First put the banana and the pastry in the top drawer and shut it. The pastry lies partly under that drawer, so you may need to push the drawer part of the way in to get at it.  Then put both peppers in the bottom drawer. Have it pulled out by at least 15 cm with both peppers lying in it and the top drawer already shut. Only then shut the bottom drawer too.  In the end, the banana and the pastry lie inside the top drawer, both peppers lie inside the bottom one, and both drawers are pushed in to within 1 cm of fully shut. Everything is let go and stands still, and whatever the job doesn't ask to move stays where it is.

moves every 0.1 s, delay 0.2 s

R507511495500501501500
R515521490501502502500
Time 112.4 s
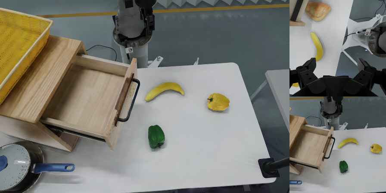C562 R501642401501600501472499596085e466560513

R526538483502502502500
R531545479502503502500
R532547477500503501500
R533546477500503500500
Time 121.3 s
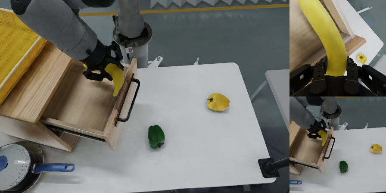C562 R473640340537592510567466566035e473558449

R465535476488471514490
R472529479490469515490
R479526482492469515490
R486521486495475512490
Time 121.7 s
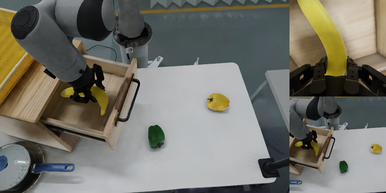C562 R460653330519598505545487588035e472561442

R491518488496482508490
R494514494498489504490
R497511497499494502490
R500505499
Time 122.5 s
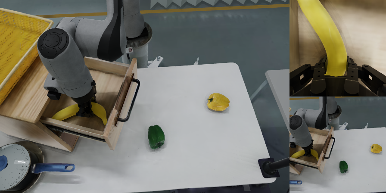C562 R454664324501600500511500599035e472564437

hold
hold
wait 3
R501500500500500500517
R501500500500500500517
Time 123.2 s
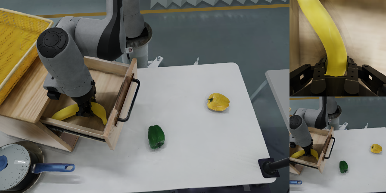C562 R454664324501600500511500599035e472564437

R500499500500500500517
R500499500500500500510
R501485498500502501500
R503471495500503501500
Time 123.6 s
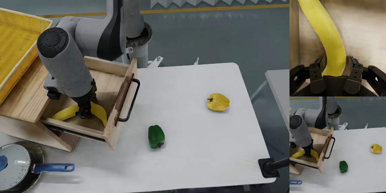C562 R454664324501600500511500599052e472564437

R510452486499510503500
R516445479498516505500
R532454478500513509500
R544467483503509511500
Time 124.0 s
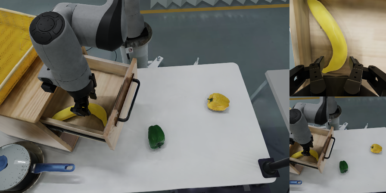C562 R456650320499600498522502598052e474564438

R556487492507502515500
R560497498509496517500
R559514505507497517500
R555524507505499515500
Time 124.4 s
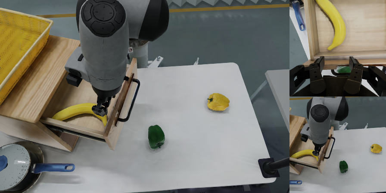C562 R477638316481598504529501596052e482567433

R539540512504499515500
R528547512504498515500
R504541512503498511500
R487529510501499506500
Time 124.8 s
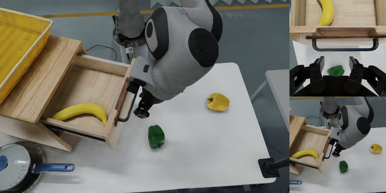C562 R499653322457589512525500597052e492572429

R474509507
R476500507
R477498507
R472499508
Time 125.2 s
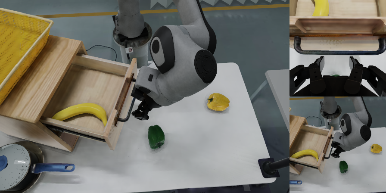C562 R493660325452587513525500597052e493572429

R465499510
R466499509
R482500505
R494500502
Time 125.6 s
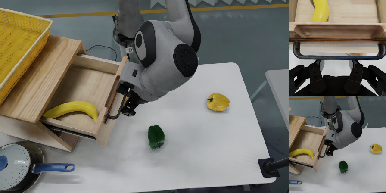C562 R482659328453587512524500597052e490568432

hold
hold
hold
R510501499502497500533
R519501498504494499533
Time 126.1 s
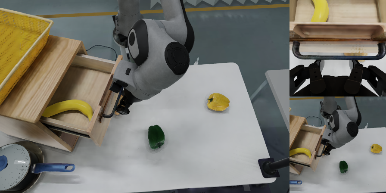C562 R479659329452587512524500597052e489568433

R523509502511487498529
R519515507516480497520
R512522512520475495510
R511522514521472493500
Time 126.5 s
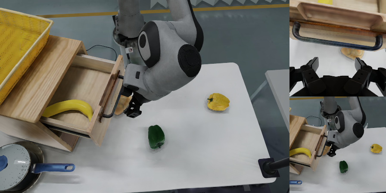C562 R486662330452586515509488599079e490569432

R509520515522472492500
R508519514521472492500
R508516513521472492500
R508514513521472491500
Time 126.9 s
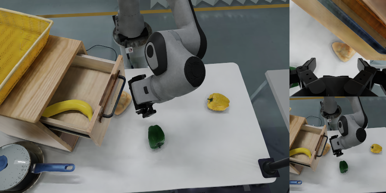C562 R491670336452585522467459585085e491571430

R508511512521472489500
R508510513520472488500
R506511514521473487500
R505512516521473488500
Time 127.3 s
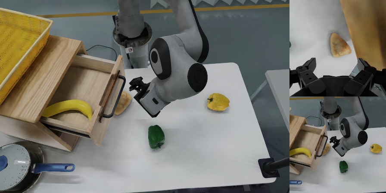C562 R494676343453583529427445540085e490572428

R497519513523475490500
R490525512525475492500
R483531509528476494500
R481531508528477495500
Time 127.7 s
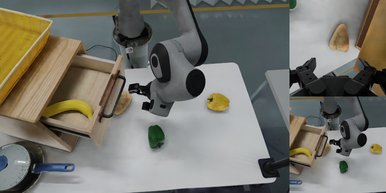C562 R493684350451578539413451488085e490576424

R478530508529479495500
R475530510530480496500
R470529513531482495500
R468529516531483495500
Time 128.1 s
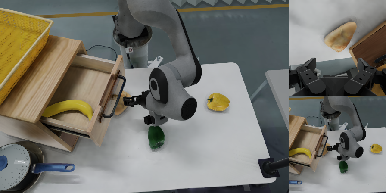C562 R485695354442564551420469448085e490586415

R471520518522489496500
R475513517512494498500
R488503510505497498500
R496500503
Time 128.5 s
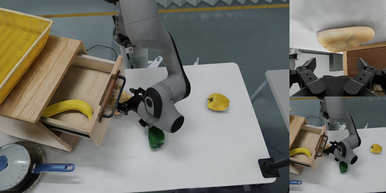C562 R471706363433544560433499426085e489597408

R502500498
hold
hold
hold
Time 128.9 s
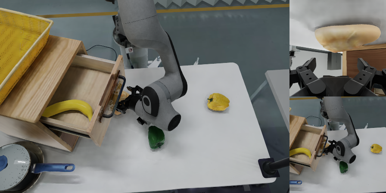C562 R470706363433544559434500425085e487596408

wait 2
R493503507500502500500
R485505515500504500500
R480507520499505499500
R481506519499504499500
R490508513
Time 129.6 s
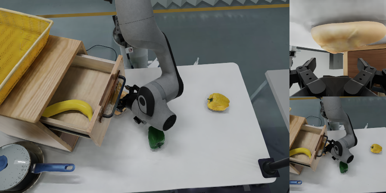C562 R465708368435544562431500428085e485596408

R496514508
R500517502
R499516500
R504512495498500499500
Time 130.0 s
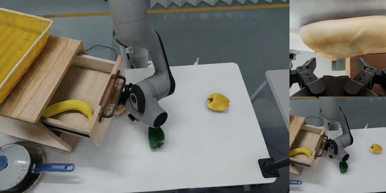C562 R462713372437544563430501429085e483595408

R510511492
R522506488493500493500
R531504485488501488500
R537503483483501484500
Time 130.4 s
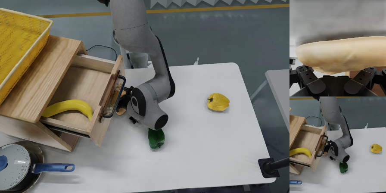C562 R464717369437547562430500429085e483597407

R535503487484501485500
R535504488485500485500
R536504486484500484500
R536503485484501485500
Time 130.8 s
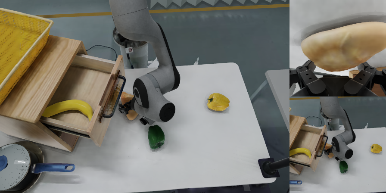C562 R479718362451572549430500429085e481589412

R535502486484501485500
R533498487486500486500
R531495489487500487500
R518482495492502492500
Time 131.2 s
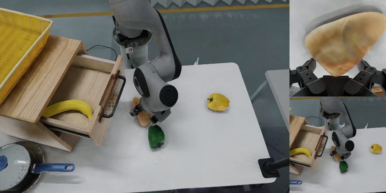C562 R495719354469590531430500429085e479582417

R508471501495503496500
R501458512489511493500
R503454521481519487500
R495471522482517487500
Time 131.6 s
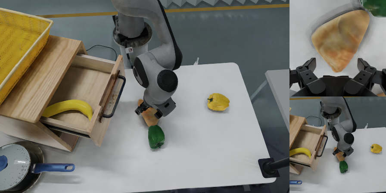C562 R502710352481596519426499433085e477574425

R491489515488511490500
R499503501496505494500
R499502500499501497500
R502499500
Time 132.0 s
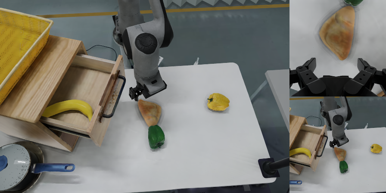C562 R500700357500600500414500450085e476561442

R502499500
hold
hold
hold
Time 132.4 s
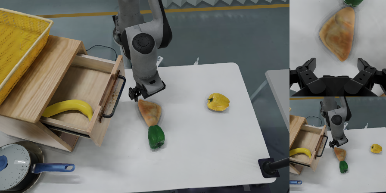C562 R500700357500600501414500450085e475562441

hold
R505500485503506501500
R510500469507512502500
R517505448511517504500
R518510441513519505500
R514518452511516505500
R510521465508512504500
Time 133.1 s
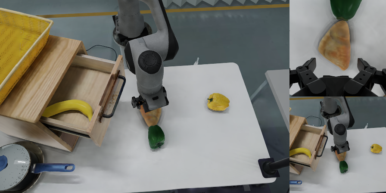C562 R505701344498599512405502468085e475569430

R503527489503506503500
R499532502
R497529510
R497523508
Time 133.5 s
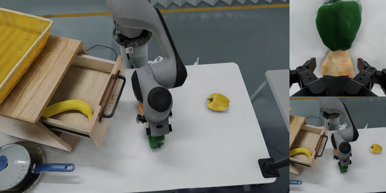C562 R509711333497598522402501482085e478584415

R498514505
R499511505
R499507502
R499503500
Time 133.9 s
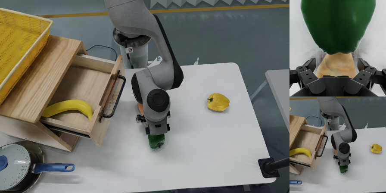C562 R509719337496598521402500482085e478586414

hold
hold
hold
R499501499500500500460
R500501499500500500460
